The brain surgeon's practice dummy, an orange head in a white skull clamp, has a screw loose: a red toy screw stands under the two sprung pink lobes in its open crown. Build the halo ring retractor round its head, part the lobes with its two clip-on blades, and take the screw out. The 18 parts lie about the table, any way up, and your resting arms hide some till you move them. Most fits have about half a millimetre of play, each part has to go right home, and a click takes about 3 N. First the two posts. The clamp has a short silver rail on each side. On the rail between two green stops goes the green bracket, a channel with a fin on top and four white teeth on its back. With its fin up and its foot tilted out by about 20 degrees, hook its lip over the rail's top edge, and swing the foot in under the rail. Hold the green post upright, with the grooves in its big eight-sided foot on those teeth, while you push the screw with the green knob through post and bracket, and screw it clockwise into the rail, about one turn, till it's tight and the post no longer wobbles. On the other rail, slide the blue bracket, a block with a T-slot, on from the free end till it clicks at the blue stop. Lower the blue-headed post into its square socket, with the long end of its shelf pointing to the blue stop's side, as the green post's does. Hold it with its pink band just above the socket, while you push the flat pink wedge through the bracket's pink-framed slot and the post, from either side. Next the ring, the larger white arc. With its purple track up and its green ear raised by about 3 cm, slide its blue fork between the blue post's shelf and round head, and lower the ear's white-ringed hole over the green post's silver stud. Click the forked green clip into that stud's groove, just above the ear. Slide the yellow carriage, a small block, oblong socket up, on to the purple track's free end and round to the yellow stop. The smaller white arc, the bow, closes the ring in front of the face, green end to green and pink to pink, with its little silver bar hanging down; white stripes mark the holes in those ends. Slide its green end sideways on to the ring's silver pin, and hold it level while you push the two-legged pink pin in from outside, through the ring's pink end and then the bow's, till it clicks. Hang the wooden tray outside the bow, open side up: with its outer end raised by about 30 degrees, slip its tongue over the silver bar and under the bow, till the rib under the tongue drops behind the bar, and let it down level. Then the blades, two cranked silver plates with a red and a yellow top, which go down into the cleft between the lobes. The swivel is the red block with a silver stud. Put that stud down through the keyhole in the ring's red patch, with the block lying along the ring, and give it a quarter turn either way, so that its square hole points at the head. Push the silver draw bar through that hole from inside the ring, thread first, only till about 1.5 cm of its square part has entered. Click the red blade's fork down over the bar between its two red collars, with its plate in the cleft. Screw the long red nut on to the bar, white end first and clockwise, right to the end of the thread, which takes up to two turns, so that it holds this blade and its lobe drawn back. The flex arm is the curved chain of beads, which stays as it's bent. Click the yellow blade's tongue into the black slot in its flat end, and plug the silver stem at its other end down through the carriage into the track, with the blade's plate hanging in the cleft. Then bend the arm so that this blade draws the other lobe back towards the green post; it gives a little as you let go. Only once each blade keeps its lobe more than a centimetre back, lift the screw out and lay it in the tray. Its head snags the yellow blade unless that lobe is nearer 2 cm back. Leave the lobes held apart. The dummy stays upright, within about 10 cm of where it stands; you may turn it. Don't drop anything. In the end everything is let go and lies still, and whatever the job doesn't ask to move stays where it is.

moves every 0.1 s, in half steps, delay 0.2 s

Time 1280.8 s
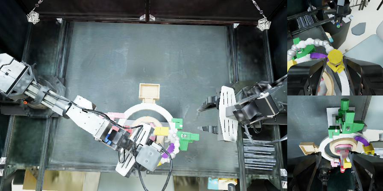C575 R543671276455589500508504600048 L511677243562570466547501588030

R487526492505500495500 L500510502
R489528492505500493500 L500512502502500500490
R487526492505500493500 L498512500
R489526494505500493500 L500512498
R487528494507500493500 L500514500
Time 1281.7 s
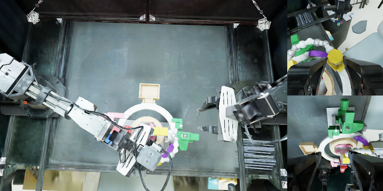C575 R543671276455589500508504600048 L511681243562571466547501588030

R487526494507500495500 L500506500
R489528494507500493500 L498510500
R489526494507500493500 L500506502
R489526494505500493500 L500506502
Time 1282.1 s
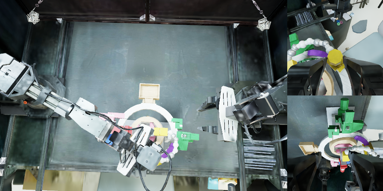C575 R543671276454589500508504600048 L511683243561571466547501588030

R489528492505500493500 L500508502
R487528492505500493500 L498504500
R487526494507500495500 L500504502
R487526494507500495500 L500506502
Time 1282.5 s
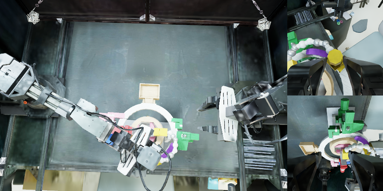C575 R543671276455589500508504600048 L511686243561571466547501588030

R487526494505500493500 L500504502
R489526492505500493500 L498506502
R489528494505500493500 L498510502
R487526494507500495500 L500506502
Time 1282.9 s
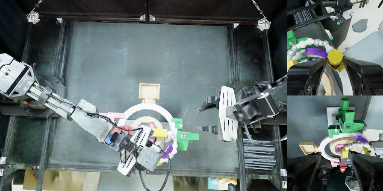C575 R543671276455589500508504600048 L511687243562571466547501588030

R487526494507500495500 L499510504
R487528492505500493500 L500500500
R489526492505500493500
R489528494507500493500
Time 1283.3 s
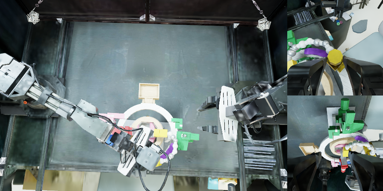C575 R543671276455589500508504600048 L511688243562570466547501588030

R487526494507500495500
R487528492505500493500
R487526492505500493500
R487528492505500493500
R487526494505500495500
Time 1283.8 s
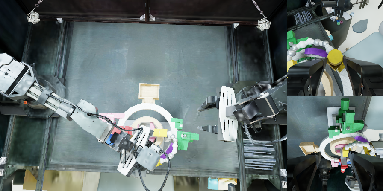C575 R543671276455589500508504600048 L511687243562571466547501588030

R487526494507500495500
R487526494507500495500
R489526492505500493500 L500506500
R489526492505500493500 L502506500
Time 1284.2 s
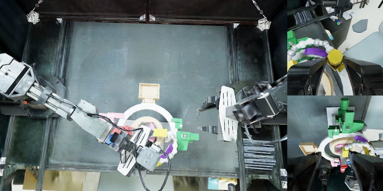C575 R543671276455589500508504600048 L511687243562571466547501588030

R489528492505500493500 L500506500
R489528494507500493500
R487528494507500493500 L500510500
R487526492505500495500 L500512500
R487528492505500493500 L500514500
R487526492505500493500 L500514500
R489526494505500493500 L498516500
R489526494507500495500 L498518500
R487526494507500495500 L498518500
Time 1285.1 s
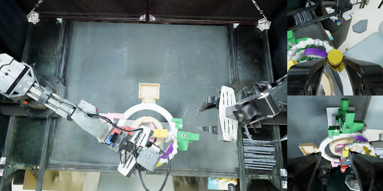C575 R543671276455589500508504600048 L511688242562570466547501588030

R487526492505500495500 L498518502
R489526492505500493500 L498516502
R489526492505500493500 L498516502
R489528494507500493500 L498516502
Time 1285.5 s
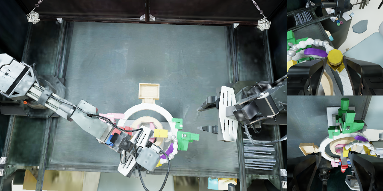C575 R543671276455589500508504600048 L511688242563570466547501588030

R487528492505500493500 L498516502
R487526492505500495500 L500500500500500500490
R487528492505500493500
R487526494507500493500
R487528494507500493500
R487526494505500495500
R487526492505500495500
R487526492505500495500
R489526494507500493500
R489526494507500493500
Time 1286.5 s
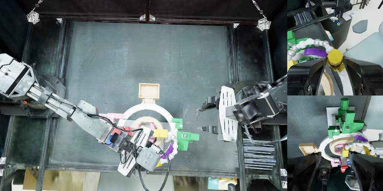C575 R543671276455589500508504600048 L511688242563570466547501588030

R489528494507500493500
R487526492505500495500
R487526492505500495500
R487528492505500493500
R487526492505500493500
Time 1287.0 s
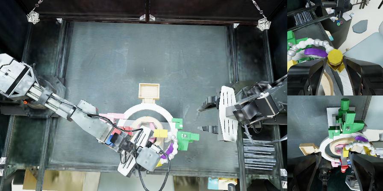C575 R543671276455589500508504600048 L511688242563570466547501588030

R489528494507500493500
R487528494507500493500
R487528492505500493500
R487526494505500495500
R487528492505500493500
R487526494507500495500
R489528494507500493500
R489526494505500493500
R489526492505500493500
R489528494505500493500
R487528494507500493500
R487528494507500493500
R487528494507500493500
R487526494507500495500
R487526494507500495500
R487526492505500495500
R489526492505500493500
R489526492505500493500
R489528492505500493500 L500502500500500500516
R487528492505500493500 L500500500500500500516
R487528492505500493500 L500500500500500500513
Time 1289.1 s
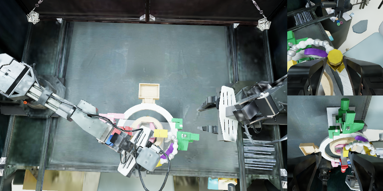C575 R543671276455589500508504600048 L511688242563570466547501588030

R487526494507500495500 L500492500
R487526494507500495500 L500492500
R487526494507500495500 L500492498
R487526492505500493500 L500492498
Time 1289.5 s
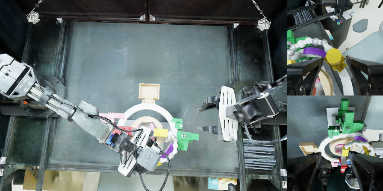C575 R543671276455589500508504600048 L511689242562571466547500588044

R489526492505500493500 L500492498
R489528492505500493500 L502492500
R487528492505500493500 L502492500
R487526494507500493500 L500492500
R487526494507500495500 L500492498
R487526494507500495500 L500492500
R487526492505500495500 L500494500
R487526492505500493500 L502492500
R489526492505500493500 L500492500
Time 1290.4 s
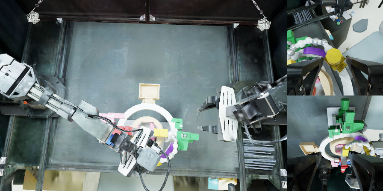C575 R543671276455589500508504600048 L511689242562571466547500588044

R489528494507500493500 L500494500
R487528492505500493500 L500492500
R487526492505500495500 L500492498
R487526494505500495500 L500492498
R487526494507500493500 L500494500
R489526494505500493500 L502494500
R489526492505500493500 L502492500
R487528492505500493500 L500494500
R487526494507500495500 L500494500
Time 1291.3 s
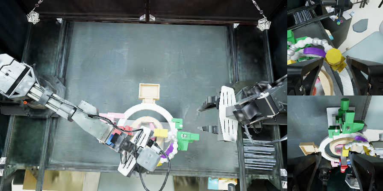C575 R543671276454589500508504600048 L511689242562571466547501588044

R487526494507500495500 L500494500
R487526492505500495500 L500494500
R487526492505500493500 L500492500
R487526492505500493500 L500494500
R489528494507500493500 L500496500
R487526494507500495500 L500496500
R487526492505500495500 L500496500
R487526492505500495500 L500496500
R487526492505500493500 L500496500
R489526492505500493500 L498492502
R489528494507500493500 L495488503
R487528494507500493500 L485480508
R489528494507500493500 L478472512
R487528492505500493500 L441460522501498506500
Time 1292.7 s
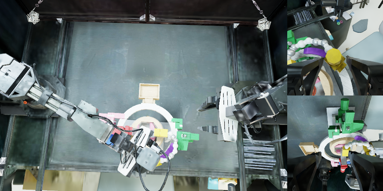C575 R543671276455589500508504600048 L511687243563570466547501588044

R487528492505500493500 L409454531502494514500
R476528488505500493500 L378464536504486527500
R465530482505500495500 L363480531506482536500
R440532470503500494500 L358498537511476540500
